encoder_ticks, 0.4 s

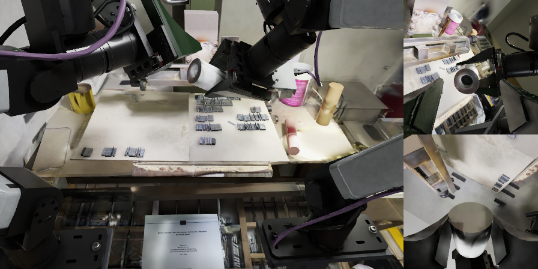R joints 20 60 46 -38 -15 110, 247 -60 282, 47 44 -77, -86 3 -51, 51. L joints -37 41 23 15 8 -36, 222 10 350, 71 -70 -3, -56 -59 59, 83. Camera -252 25 544, 78 -11 -61, -10 -99 5
2278,2730,2572,1611,1882,3297,51,1627,2510,2315,2223,2139,1642,83

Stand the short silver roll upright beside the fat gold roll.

2285,2698,2577,1648,1882,3301,10,1630,2507,2306,2256,2135,1640,82
